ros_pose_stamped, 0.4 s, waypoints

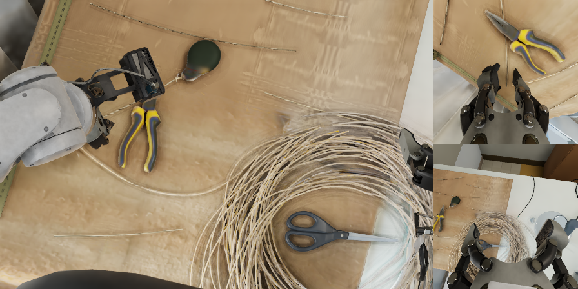R 454 -236 232, 79 14 -59, 18 -98 1, 121. L 416 225 38, 30 -5 -95, -76 -62 -21, 25. Camera 187 -11 1060, 22 6 -97, 25 -97 0
right_pose: {position: {x: 0.4543, y: -0.2358, z: 0.2319}, orientation: {x: -0.888, y: -0.081, z: -0.451, w: 0.038}}
right_gripper: {position: 0.1206}
left_pose: {position: {x: 0.4156, y: 0.2249, z: 0.0375}, orientation: {x: -0.886, y: 0.436, z: -0.149, w: 0.044}}
left_gripper: {position: 0.0249}

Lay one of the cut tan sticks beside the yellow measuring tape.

left_pose: {position: {x: 0.4151, y: 0.2294, z: 0.0368}, orientation: {x: -0.887, y: 0.435, z: -0.147, w: 0.046}}
left_gripper: {position: 0.0239}
